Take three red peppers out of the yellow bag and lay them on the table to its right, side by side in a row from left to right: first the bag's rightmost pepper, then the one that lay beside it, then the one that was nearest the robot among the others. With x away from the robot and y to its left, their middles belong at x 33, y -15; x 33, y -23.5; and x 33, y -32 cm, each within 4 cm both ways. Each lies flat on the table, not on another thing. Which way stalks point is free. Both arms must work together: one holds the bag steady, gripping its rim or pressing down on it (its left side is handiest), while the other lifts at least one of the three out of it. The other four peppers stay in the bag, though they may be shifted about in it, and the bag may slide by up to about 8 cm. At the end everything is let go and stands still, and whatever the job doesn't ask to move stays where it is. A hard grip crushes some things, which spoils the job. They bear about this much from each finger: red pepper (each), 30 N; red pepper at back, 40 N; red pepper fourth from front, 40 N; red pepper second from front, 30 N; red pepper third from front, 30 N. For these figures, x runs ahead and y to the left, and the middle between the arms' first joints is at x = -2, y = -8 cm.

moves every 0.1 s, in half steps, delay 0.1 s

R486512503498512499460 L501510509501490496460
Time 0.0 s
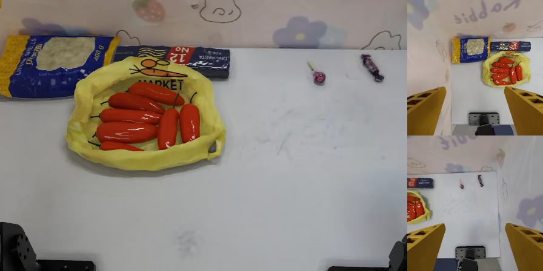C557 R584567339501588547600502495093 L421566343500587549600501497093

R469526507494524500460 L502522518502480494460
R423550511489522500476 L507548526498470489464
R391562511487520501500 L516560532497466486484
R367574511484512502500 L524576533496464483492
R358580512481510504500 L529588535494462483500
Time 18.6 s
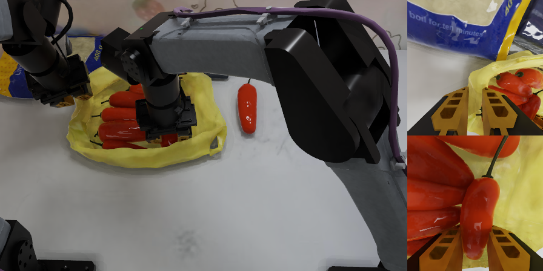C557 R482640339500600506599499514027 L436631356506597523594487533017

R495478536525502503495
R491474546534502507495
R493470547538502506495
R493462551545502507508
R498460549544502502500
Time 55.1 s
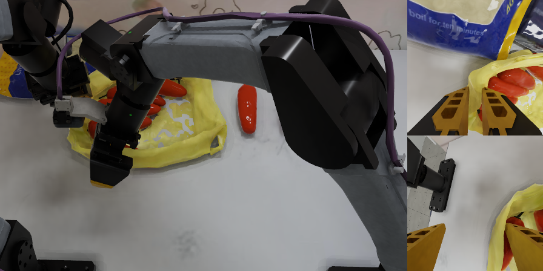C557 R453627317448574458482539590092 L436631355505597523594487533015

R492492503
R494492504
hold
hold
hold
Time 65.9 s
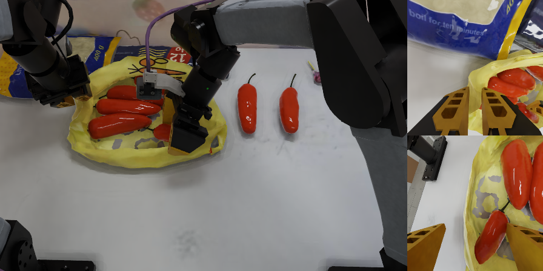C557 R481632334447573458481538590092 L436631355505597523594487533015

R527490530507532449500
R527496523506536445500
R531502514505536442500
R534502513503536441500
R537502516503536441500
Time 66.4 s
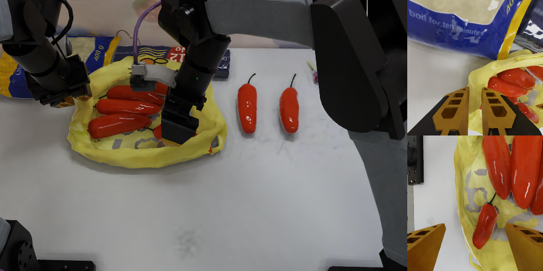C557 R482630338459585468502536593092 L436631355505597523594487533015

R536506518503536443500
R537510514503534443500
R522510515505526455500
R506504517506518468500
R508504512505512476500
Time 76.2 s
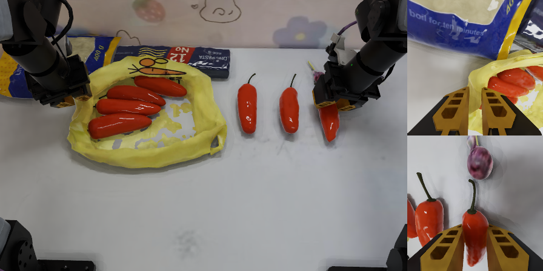C557 R561640359473596508596527500026 L436631355505597523594487533015

R513496509504500495500
R508496507
R503494508
R502494507
R500494506
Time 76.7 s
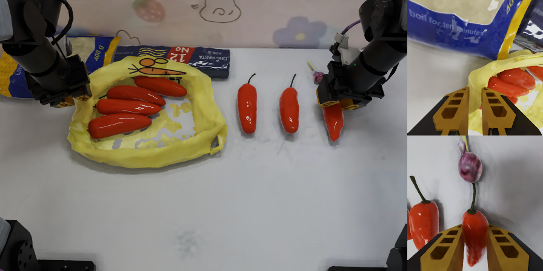C557 R563641360475596509597525500026 L436631355505597523594487533014

R500494506
R500494506
R500496504
R499496502
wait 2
R500498494497500501534 L499502491496500499537
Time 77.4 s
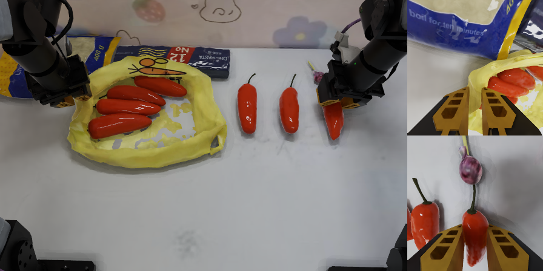C557 R563640360475596509597525500026 L436631355505597523594487533014

R499500487493500502534 L500504483492500499537
R497474469489502500518 L500482468485502501521
R495450451485504501500 L498458454480504501500
R482412420483504500500 L485416451483506500500
R469376398485506501500 L473376458493506497500
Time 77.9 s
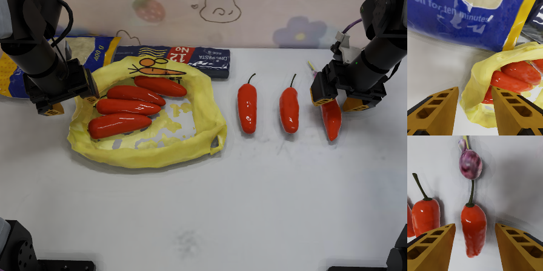C557 R563638358475597506597525499059 L436630351505599515594490533050

R458358392490506498500 L465364484510502497500
R450364386490504498500 L466372506520498497500
R455394412496500500500 L481420504516500498500
R465416441502498501500 L494456498507504498500
R479450466 L501476492
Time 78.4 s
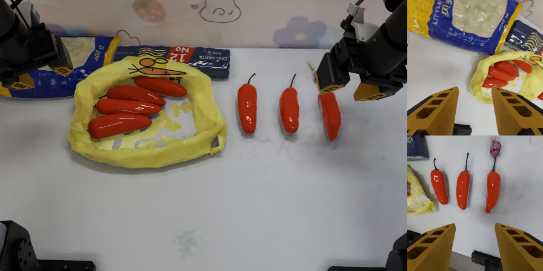C557 R557613345475596510597525501059 L430611352504597522593488535050

R486474475 L501478496
R492488477 L503476499505504498500
R493492480 L502476501505504498500
R493492480 L501476503505502498500
R493490484 L500480504505500498500
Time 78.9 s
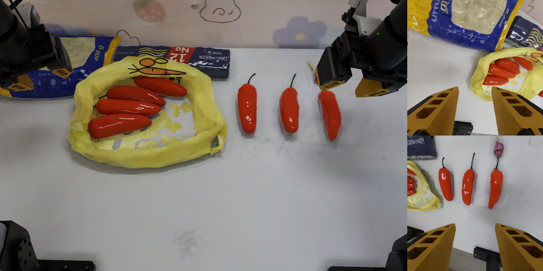C557 R555609343475596511597525501059 L430610351505598521594488533050

R495492490 L499488502
R500496494
hold
hold
hold
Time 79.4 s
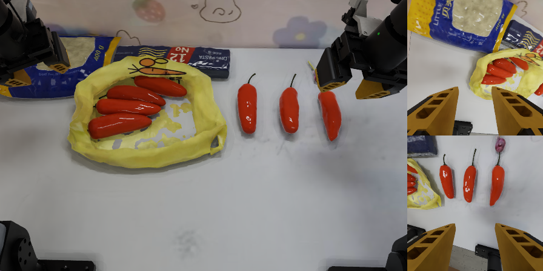C557 R554608341475596510597525501059 L430608351506597523594487533050

hold
hold
hold
hold
hold
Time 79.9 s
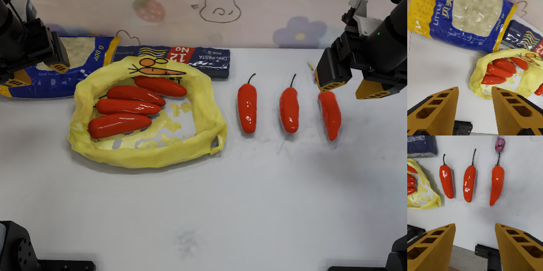C557 R554608341475596510597525501059 L430608351506597523594487533050

hold
hold
hold
hold
hold
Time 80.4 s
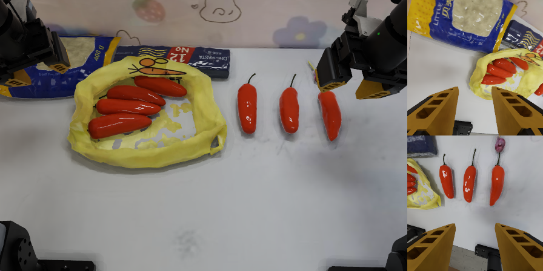C557 R554608341475596510597525501059 L430608351506597523594487533050

done
